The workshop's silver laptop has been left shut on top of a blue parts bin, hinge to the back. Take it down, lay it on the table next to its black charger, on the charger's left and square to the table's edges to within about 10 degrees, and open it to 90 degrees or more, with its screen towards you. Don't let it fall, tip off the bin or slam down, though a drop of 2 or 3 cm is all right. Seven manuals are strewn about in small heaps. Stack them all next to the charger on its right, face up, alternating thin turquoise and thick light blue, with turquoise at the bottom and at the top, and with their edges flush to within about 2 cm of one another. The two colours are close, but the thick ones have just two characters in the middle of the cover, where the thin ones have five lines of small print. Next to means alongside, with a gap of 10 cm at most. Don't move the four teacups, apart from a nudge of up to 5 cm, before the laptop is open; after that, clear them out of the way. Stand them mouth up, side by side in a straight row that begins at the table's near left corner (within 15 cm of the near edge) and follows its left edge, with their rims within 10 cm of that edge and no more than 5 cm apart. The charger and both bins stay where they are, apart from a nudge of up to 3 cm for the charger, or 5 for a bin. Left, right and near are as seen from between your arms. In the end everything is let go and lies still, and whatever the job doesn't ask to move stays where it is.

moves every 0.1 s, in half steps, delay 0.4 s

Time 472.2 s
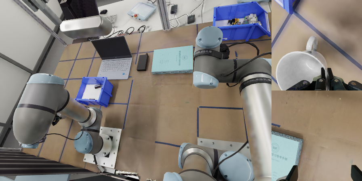C557 R524670359498598522508522403088 L265702326488597519547523415007

L436472516500486498493
L392454531498478498493
L352440548498470498493
L314432568498462498493
L287430590498456498493
L268434611498452498493
L318452593498462500493
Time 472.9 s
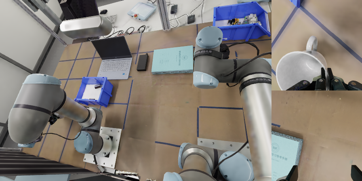C557 R524670359498598522508522403088 L258699327489598519552522417007

L317460608498460500493
L319470622498458502493
L312476641500454502493
L313484653500452502493
L330494656503454504493
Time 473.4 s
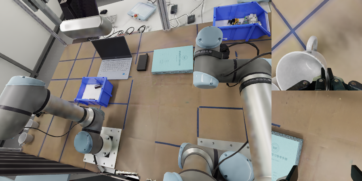C557 R524670359498598522508522403088 L229690340486598515569520430007

L355502646503458504493
L386506627503466504493
L418506596502474502493
L449504565500484502493
L471502537500490502493
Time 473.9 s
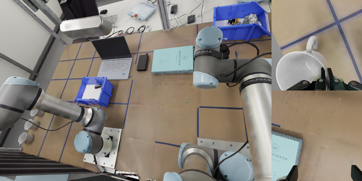C557 R524670359498598522508522403088 L201687360482598511583521448007

L485500521
L494498511
L497498507
L499496504
L498496502
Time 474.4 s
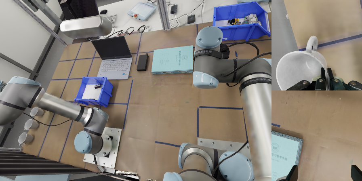C557 R524670359498598522508522403088 L189688373480597510588522459007

hold
hold
hold
L500512500
L500524500
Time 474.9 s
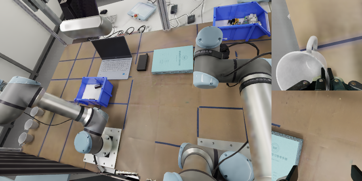C557 R524670359498598522508522403088 L189688374479597509589523460007

L500536500
L502538498
L502542498
L502546498
L502548498
L502552500
L502552500
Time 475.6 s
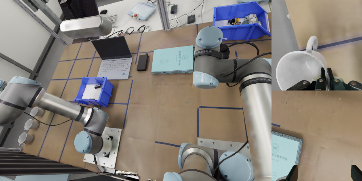C557 R524670359498598522508522403088 L188691374479597509589523460007

L504550499
L504548499
L504544497
L504540497
L502536498
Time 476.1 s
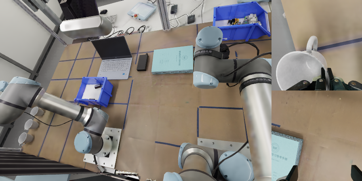C557 R524670359498598522508522403088 L188697374479597509589523460007

L502534498
L502530498
L502528498
L502526498
L502524498
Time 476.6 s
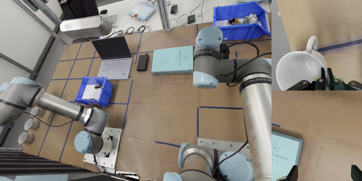C557 R524670359498598522508522403088 L188703374479597509589523460007

L502522498
L502520498
L502516498
L502516498
L502514498
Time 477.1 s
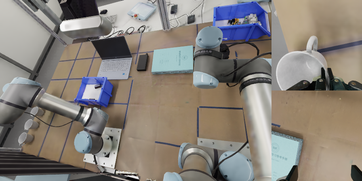C557 R524670359498598522508522403088 L188707374479597509589523460007

L504514497
L504514497
L504512497
L502512498
L502512498
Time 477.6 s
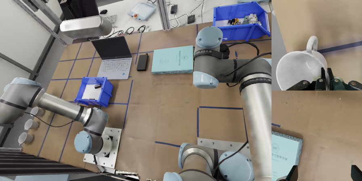C557 R524670359498598522508522403088 L188709374479597509589523460007

L502512500
L502512498
L502512498
L502512498
L502512498
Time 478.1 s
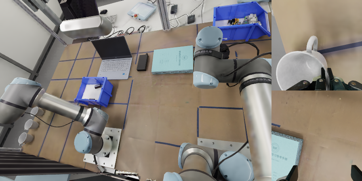C557 R524670359498598522508522403088 L188710374479597509589523460007

L502512498
L504512497
L504510497
L504508497
L502506498
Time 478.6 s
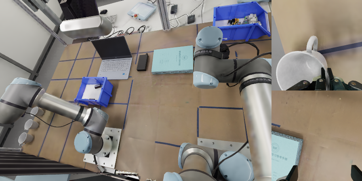C557 R524670359498598522508522403088 L188711374479597509589523460007

L502504500
L502504500
L502502500500500498535
L502500500500500498535
L500498500500500498535
L500496500500500500535
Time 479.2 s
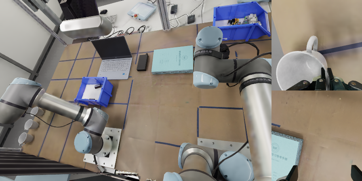C557 R524670359498598522508522403088 L188712374479597509589523460007

L500484500500500500524
L504472497500500500509
L509446494
L513420494
L525396492500500502522
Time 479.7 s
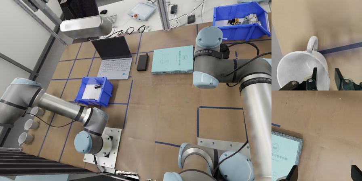C557 R524670359498598522508522403088 L189713374480598509589522460037

L535378490500500502522
L549364488500500502540
L561356488500500502540
L559370489500500502532
L553386492500500500524
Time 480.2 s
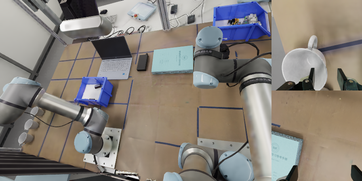C557 R524670359498598522508522403088 L191705373480598509589522460042

L538420494500500500510
L526448496500500500506
L514470498
L508482499
L504490499
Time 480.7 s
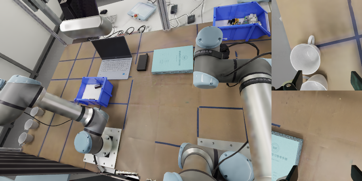C557 R524670359498598522508522403088 L199686372480598509589522460084

L502492502
L500494502
L500496502
hold
hold
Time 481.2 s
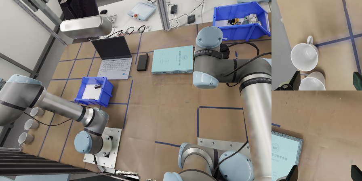C557 R524670359498598522508522403088 L201681371480598509589522460087

hold
hold
hold
hold
hold
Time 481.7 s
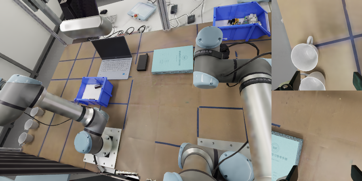C557 R524670359498598522508522403088 L201681371480598509589522460087

hold
hold
hold
hold
hold
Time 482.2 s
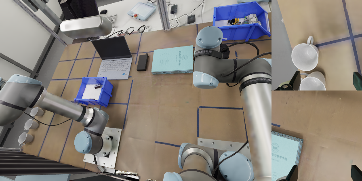C557 R524670359498598522508522403088 L201681371480597509589522460087

hold
hold
hold
hold
hold
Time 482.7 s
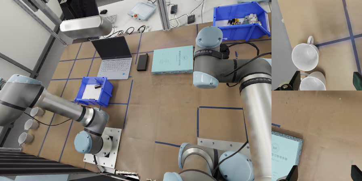C557 R524670359498598522508522403088 L201681372479597509589522460087

done
